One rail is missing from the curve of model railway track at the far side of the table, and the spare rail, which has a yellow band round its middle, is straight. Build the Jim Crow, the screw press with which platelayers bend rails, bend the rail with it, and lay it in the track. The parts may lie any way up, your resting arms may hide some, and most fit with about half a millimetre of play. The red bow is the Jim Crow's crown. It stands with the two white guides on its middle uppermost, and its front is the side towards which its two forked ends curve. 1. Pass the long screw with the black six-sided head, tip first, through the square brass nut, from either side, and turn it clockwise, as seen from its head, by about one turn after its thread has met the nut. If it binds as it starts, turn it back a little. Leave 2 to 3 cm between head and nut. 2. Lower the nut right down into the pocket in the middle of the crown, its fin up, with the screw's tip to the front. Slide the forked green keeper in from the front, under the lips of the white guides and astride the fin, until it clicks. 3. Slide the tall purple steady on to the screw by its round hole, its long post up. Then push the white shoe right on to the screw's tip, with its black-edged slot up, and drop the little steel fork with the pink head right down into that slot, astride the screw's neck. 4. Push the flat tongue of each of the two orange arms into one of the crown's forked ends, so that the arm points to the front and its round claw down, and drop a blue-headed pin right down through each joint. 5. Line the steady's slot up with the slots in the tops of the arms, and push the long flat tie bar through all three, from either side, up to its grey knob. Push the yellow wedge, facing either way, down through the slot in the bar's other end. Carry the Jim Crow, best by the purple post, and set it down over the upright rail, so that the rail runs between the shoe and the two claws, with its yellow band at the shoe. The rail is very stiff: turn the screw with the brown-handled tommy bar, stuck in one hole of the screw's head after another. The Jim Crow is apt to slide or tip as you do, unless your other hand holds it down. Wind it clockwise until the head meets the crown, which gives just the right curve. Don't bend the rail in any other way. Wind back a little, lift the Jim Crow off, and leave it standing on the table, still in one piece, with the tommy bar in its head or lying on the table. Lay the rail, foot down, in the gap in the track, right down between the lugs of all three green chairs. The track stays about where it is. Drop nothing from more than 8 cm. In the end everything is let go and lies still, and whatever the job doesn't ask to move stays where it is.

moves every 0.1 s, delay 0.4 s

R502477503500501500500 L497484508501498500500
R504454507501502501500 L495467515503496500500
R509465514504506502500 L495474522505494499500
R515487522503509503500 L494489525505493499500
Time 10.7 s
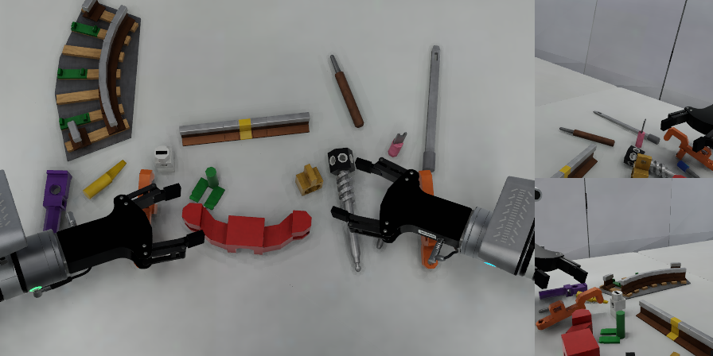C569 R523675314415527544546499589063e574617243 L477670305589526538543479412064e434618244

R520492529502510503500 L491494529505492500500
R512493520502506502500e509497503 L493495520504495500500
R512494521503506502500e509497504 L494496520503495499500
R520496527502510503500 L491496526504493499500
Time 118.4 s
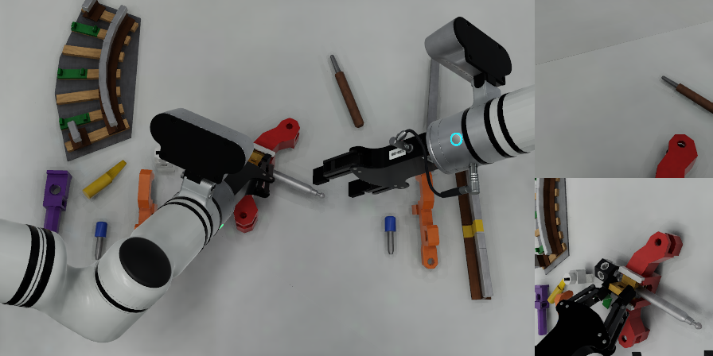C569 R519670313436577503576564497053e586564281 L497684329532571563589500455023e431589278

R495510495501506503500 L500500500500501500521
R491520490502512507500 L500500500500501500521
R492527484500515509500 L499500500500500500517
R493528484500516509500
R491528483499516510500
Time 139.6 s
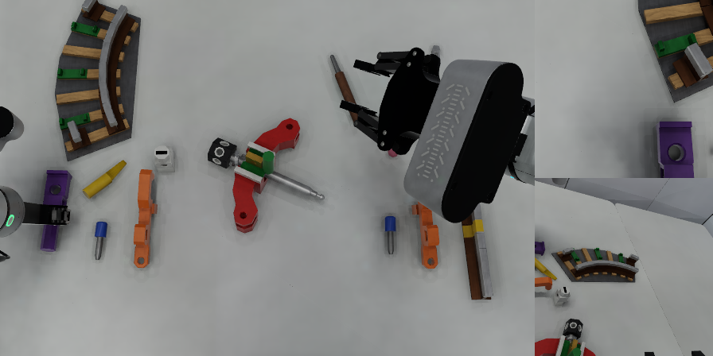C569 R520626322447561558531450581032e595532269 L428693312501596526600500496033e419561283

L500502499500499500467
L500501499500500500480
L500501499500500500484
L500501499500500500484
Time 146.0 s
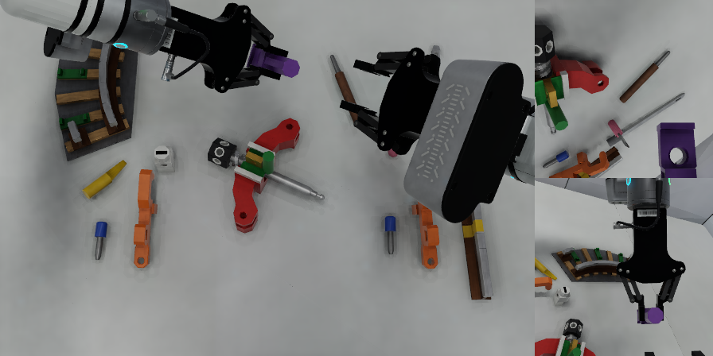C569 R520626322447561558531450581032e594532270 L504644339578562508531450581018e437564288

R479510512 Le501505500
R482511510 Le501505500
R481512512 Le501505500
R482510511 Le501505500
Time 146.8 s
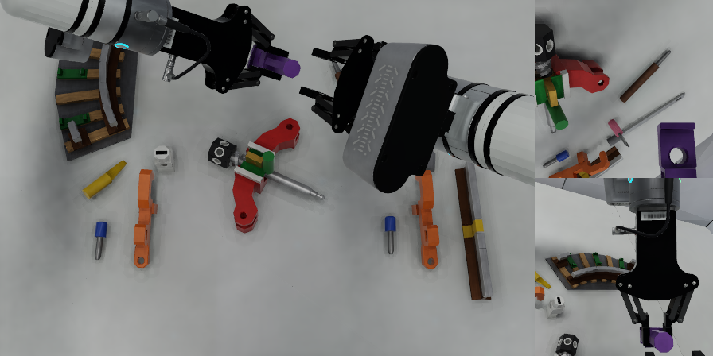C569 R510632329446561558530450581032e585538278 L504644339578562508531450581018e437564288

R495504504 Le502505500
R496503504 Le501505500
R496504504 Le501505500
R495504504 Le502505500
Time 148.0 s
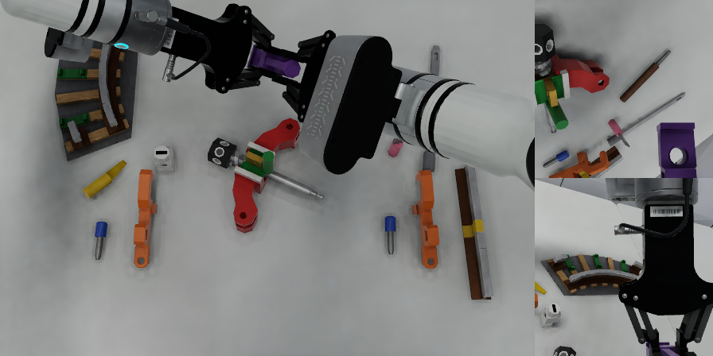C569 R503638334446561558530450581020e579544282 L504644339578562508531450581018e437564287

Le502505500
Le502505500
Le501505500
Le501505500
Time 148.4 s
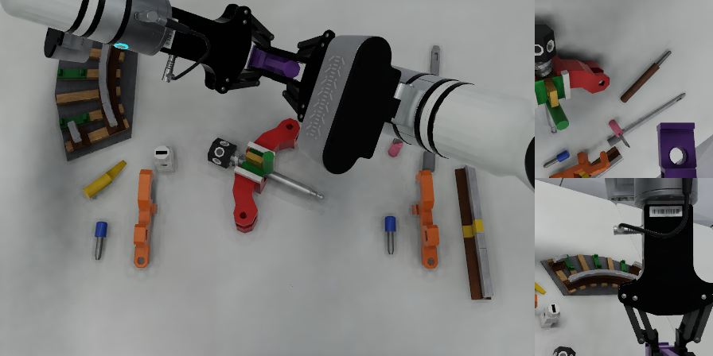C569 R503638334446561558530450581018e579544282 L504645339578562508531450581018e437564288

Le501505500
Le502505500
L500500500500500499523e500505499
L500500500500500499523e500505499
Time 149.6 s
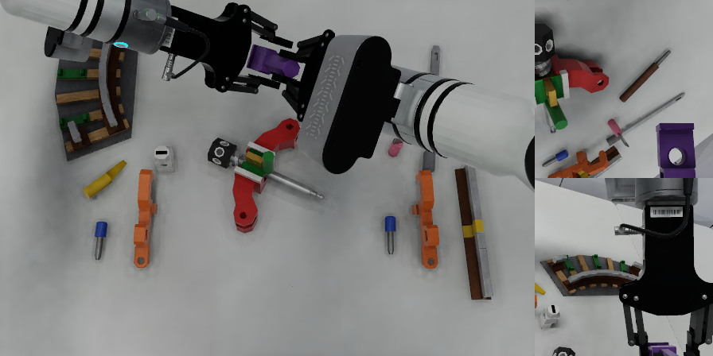C569 R503638334446561558530450581018e579544282 L504644339578561508531450581038e437564287

R507487493490499499490 L473479499
R507483496491499499490 L473478502
R512488491490499499490 L489497493507502499500
R518494484488500498490 L504515481512505498500
R517494487490500498490 L506518481509503499500
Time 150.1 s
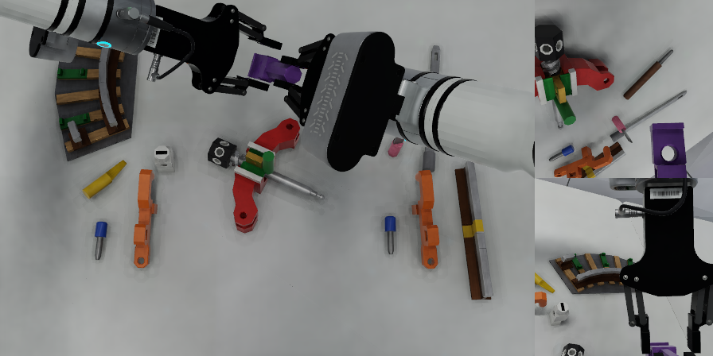C569 R504638332446565554529455584018e580541281 L499641337579561507531451581038e434561287

R517497485490500498490 L505518483509501499500
R521500481488501497490 L507520481512502498500
R519501483490501497490 L504520481509502499500
R515508487491501496490 L504521482509502499500
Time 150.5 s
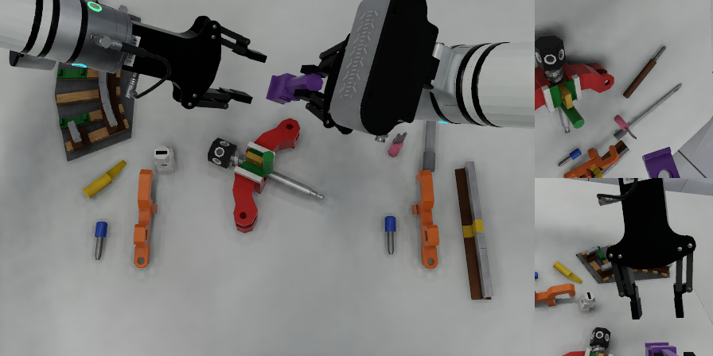C569 R509635327447574541527469591018e583531276 L497642332580559510535441573038e427556286

R516519485489502495490 L507522480511503499500
R512519486490502496490 L505521480508502499500
R506524492491502495490 L505520481508501499500e481528487
R503532497492503494490 L507521481510502499500e481533483
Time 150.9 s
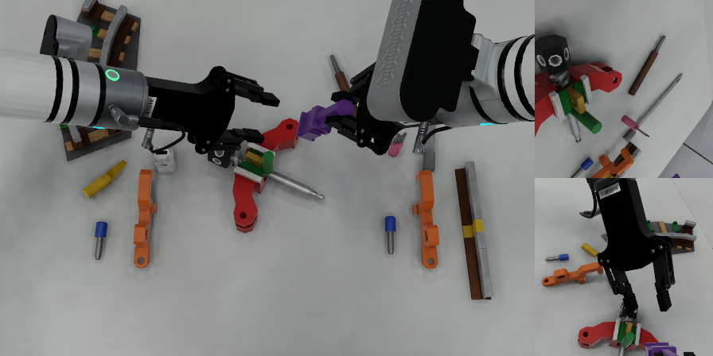C569 R516635320450581531526481595018e585527273 L500649325581556515537431562038e422558284

R500535495492503494490 L506524477508502500500
R499536495492504493490 L506525477509502500500
R498536498494505492490 L508523477510502499500
R497535497494505493490 L507523477509502499500
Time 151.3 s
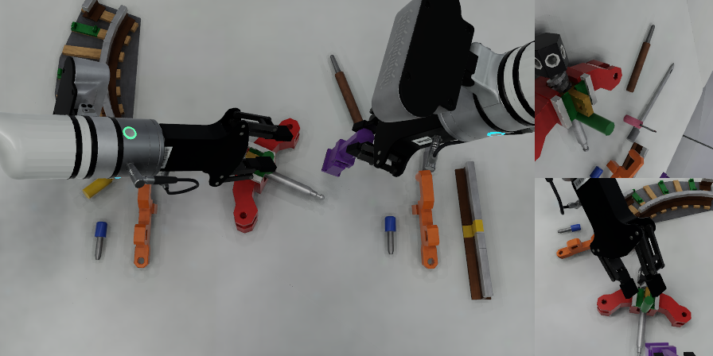C569 R522645315458589520530493595018e579529276 L504657317583551521539419545038e414569279

R497530497496504494490 L507522478508502500500
R497523498498504495490 L507519481507501500500
R496517499499503497490 L506516484506500500500
R498513500499502497490 L504513487505500500500
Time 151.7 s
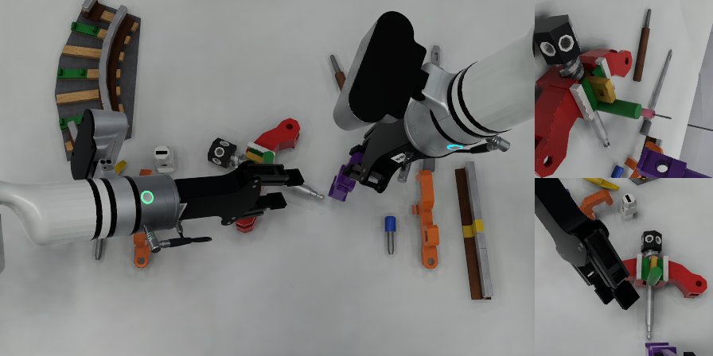C569 R523660314469594513537499593018e567535282 L507665309584548525540413529038e409583271

R500511500499502497490 L503511490504500500500
R497509500 L502506495
R496507501 L501502499
R497507502
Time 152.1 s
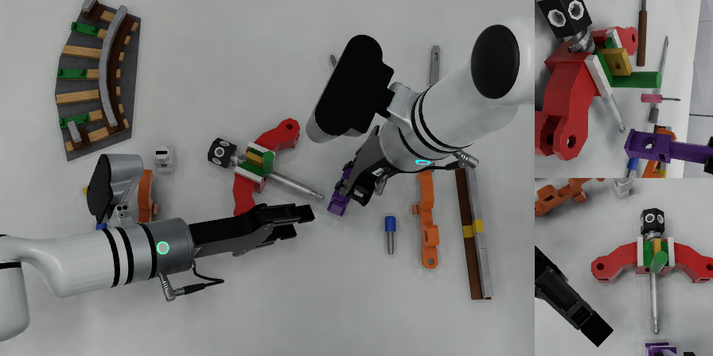C569 R522669314475596512543500590018e558541284 L510672302585545529541411517038e408594263

R498507501
R498507500
R498507501
R499505502
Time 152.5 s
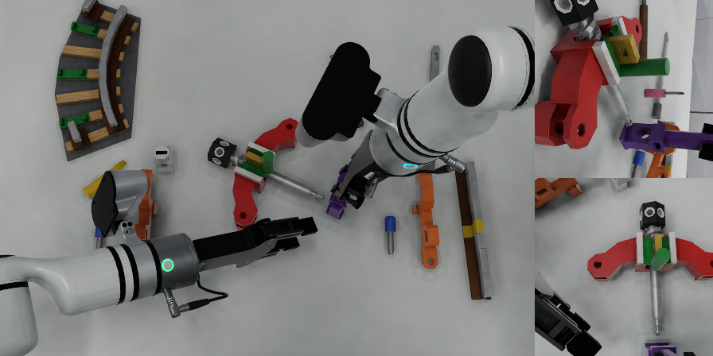C569 R521672314477597511543499590018e554544285 L510674300585544530541410514038e409597260

R499503501
hold
hold
hold
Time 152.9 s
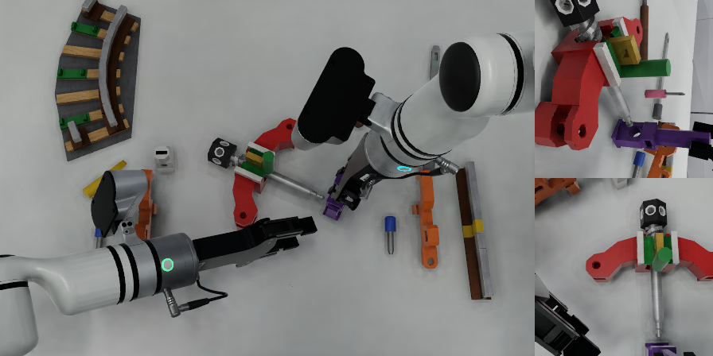C569 R521674314478597511543499590018e554546285 L510674300585544530542410515038e409597260

hold
R498500500
R497500501500500501490
R495500502
R494500504
R492500504
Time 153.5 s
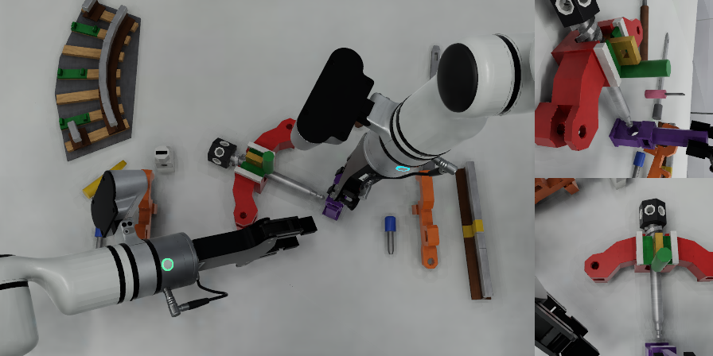C569 R521675315478597511544500590018e553547285 L510674300585544530542410515038e409597260

R491500504
R491500503
R492500503
R492500504
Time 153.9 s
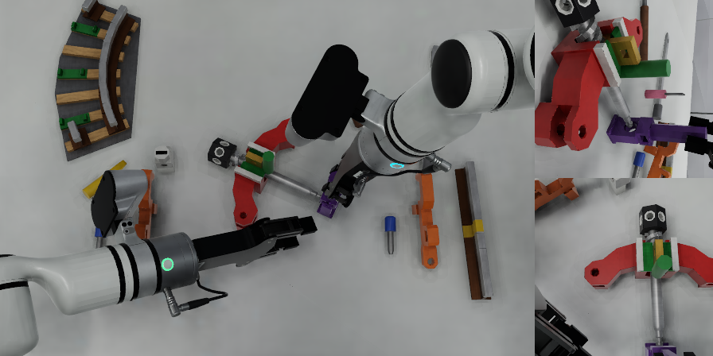C569 R519675316477597511544500590018e553548285 L510674300585544530542410515038e409597260

R492500504
R492500504
R492500503
R492500503
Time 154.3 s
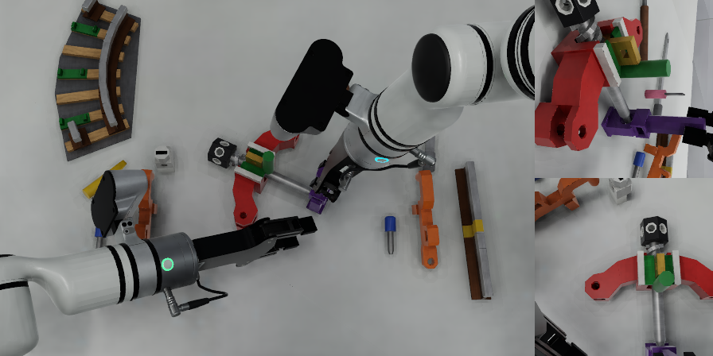C569 R515675317477597511544500590018e550549285 L510674300585544530542410515038e409597260

R492500504
R491500505
R490500505
R494500502
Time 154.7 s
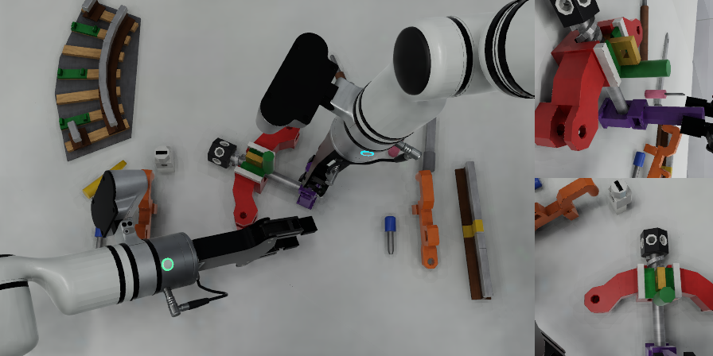C569 R512675319476597511544500590018e547550285 L510674300585544530541410515038e409597260

R495500502
R495500503
R494500503
R494500502
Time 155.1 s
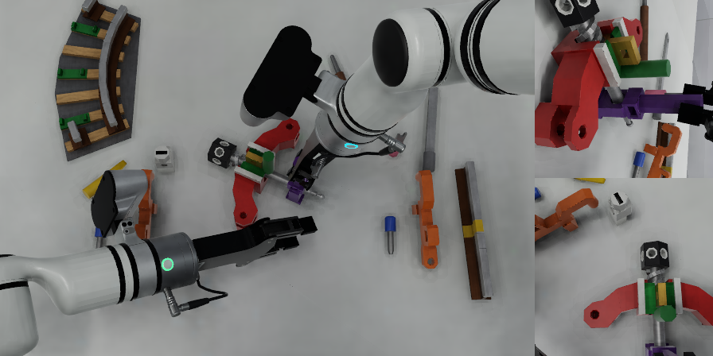C569 R508675321476597511544500590018e545551285 L510674300585544530541410515038e409597260

R493500503
R493500503
R496500501
hold
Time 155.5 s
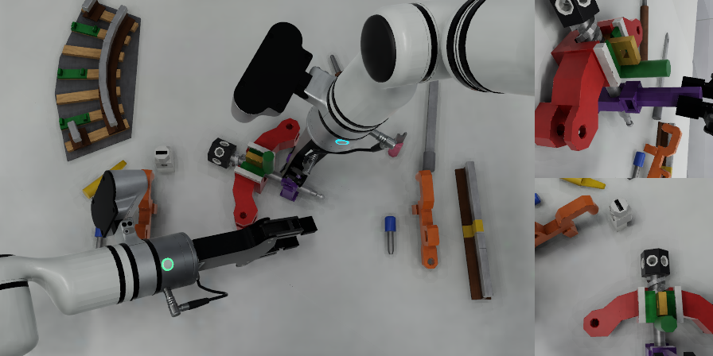C569 R506675322477597511544500590018e543552284 L510674300585544530541410515038e409597260

hold
hold
hold
R500500500500500500521 L493500503499499507500
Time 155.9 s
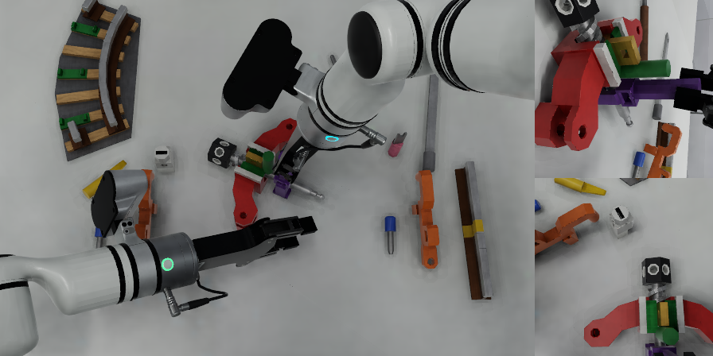C569 R504675323476597511544500590018e542553284 L510674300585544530541410515038e408597260

R500500500500500500521 L485501506499498515500
R500500500500500500517 L479501508499498519500
L477502506499498519500
L477502506501499519500
L477503506501500519500
L477502506502500519500
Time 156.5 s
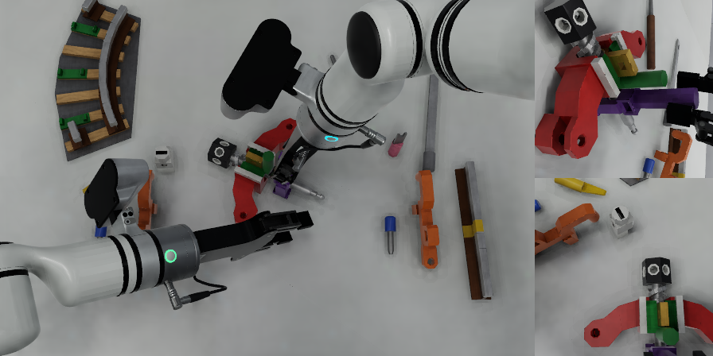C569 R504675323477597511544500590035e542553284 L508674302578555531553417516038e406594260

L478500508504501518500
R502495500 L479499508505502518500
R503490499 L479499509505502518500
R503485500 L480497509507503517500
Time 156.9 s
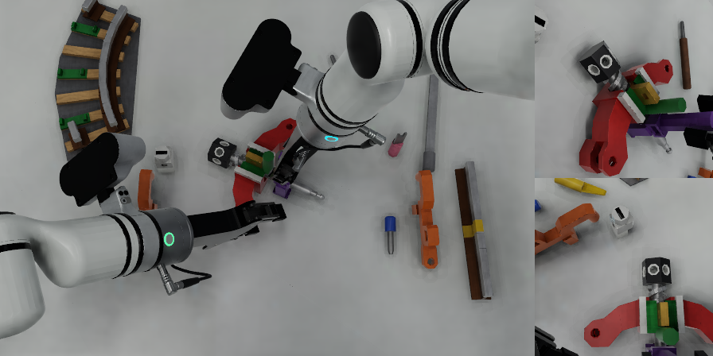C569 R504675323477597511544500590037e542553284 L499675305560574532573434517038e404592260

R503482501 L479498509508503516500
R503480501 L479499508508502516500
R503480501 L478498509509502516500
R508480500502494506500 L479497509511502514500
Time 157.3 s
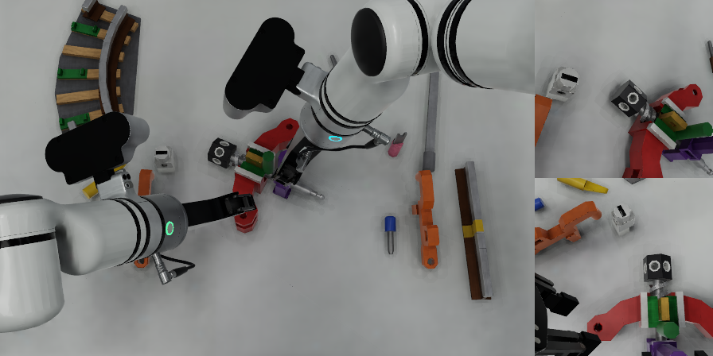C569 R505673321477597511544500590037e542551284 L489674309539584537588454511038e407589266

R512479500503489512500 L478498510512502514500
R522480504504490513500 L478499509512501513500
R522480505505491513500 L479498509513499512500
R522481503505491514500 L479498508514498510500
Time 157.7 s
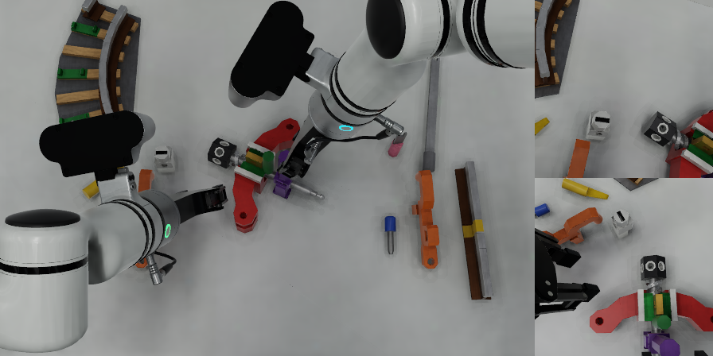C569 R506666320475596511541501591037e547544283 L479674313520586547597475504038e412589269

R523482501504491514500 L479499508515498509500
R523485500504492512500 L487500504508498506500
R520488501504494509500 L497501499
R516491501503496507500
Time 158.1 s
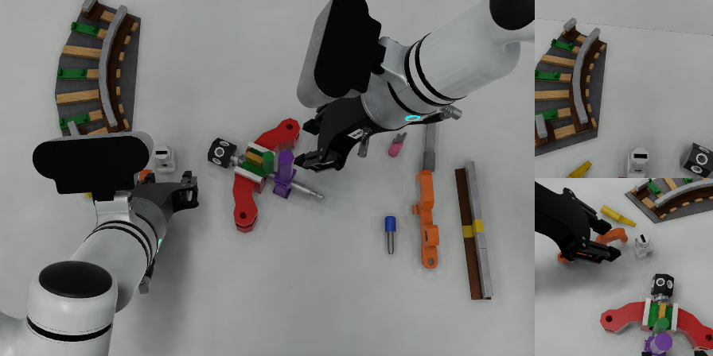C569 R511657320455589510522501597037e570543284 L470673317505578563600493501038e415593269

R510496501502498504500
R509497500502498504500
R507494500502497505500
R509495501502498504500
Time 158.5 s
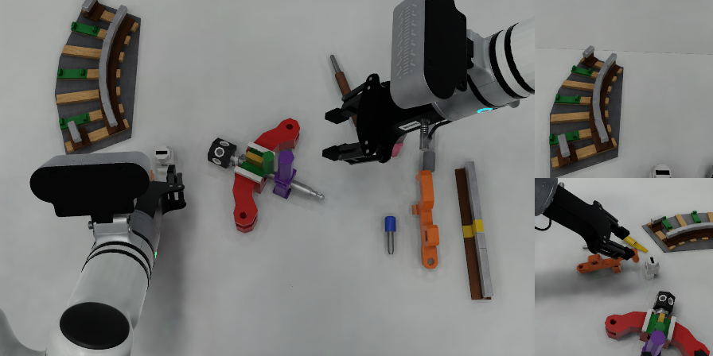C569 R516651320441580508510498599037e587548280 L466672319498571570600499503038e418597267

R507495501502498503500
R506495501501498503500
R506495501502498504500
R505496500502498504500
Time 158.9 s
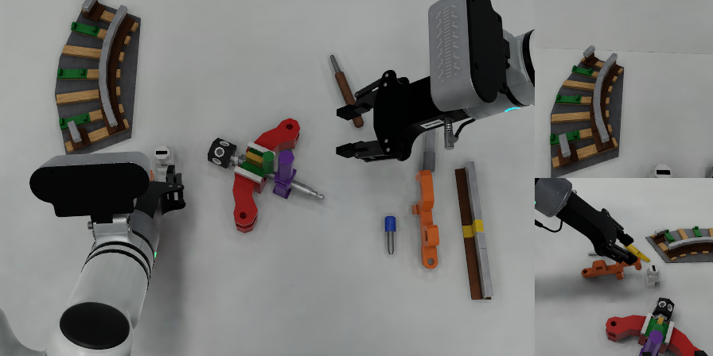C569 R520648320434575507505494600037e593552277 L465673319498571570600499503038e418597267

R505499500
R503500502
hold
hold
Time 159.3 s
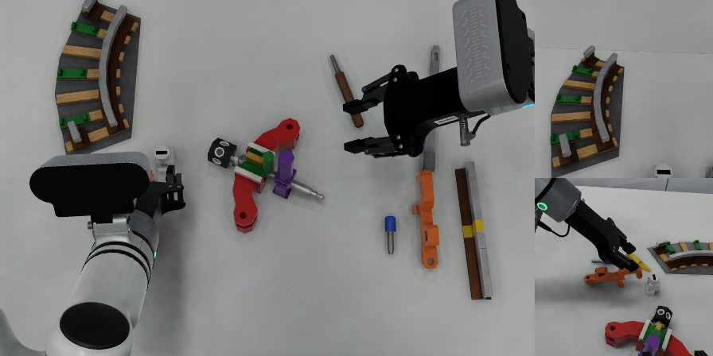C569 R521646320430571507501492600037e596554275 L465673319498571570600500503038e418597267

hold
L500510511
L500519520501501500500
L501519521
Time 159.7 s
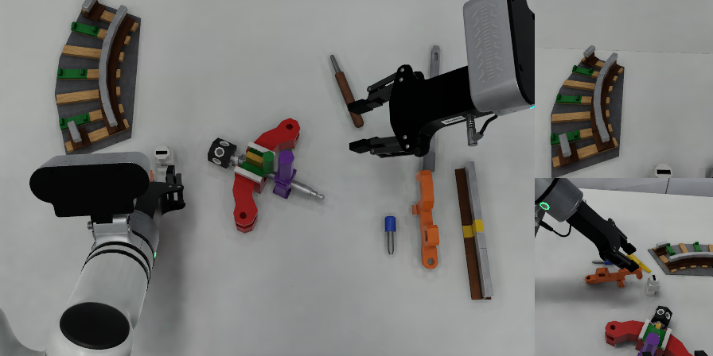C569 R522646320429570507501491600037e597555275 L465673319498571570600500503038e418597267

L502516516
L503512513
L503510511
L502508510
L502506508
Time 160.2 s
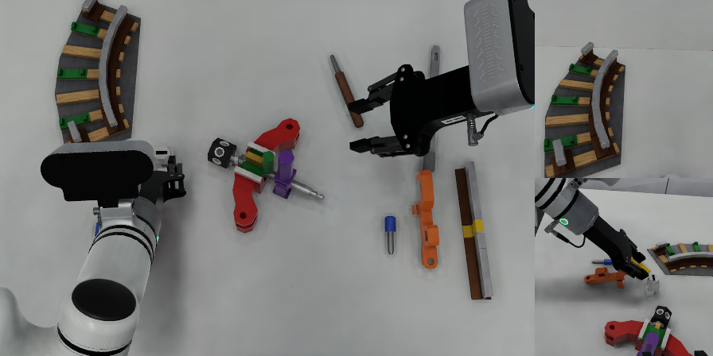C569 R522646320429570507501491600037e597555275 L465679325498571571600500503038e419598267

L502505506
L502504505
L502504505
L502504505
